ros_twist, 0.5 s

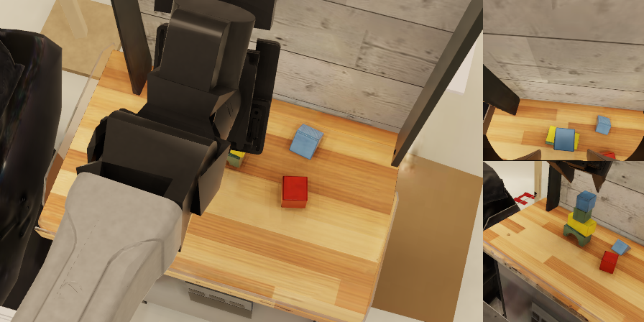R 306 3 154, 70 8 -71, 11 -99 0, 54. Camera 40 -103 753, 35 11 -93, 30 -96 0

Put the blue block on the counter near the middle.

twist: {linear: {x: 0.009, y: 0.000, z: -0.024}, angular: {x: 0.00, y: 0.00, z: -0.01}}
gripper: {position: 0.054}
